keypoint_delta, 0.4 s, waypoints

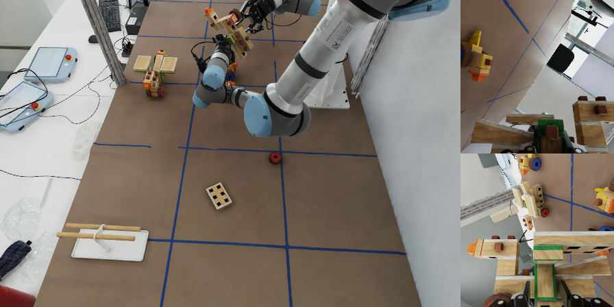R 43 725 1174, -74 34 -58, 54 81 -21, 45. L -15 749 1119, 14 14 98, -54 -82 19, 32. Camera 1007, 0 82 58, 100 0 0

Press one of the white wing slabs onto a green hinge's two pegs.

R494504494502503500497496502 L500500500517526494483474506
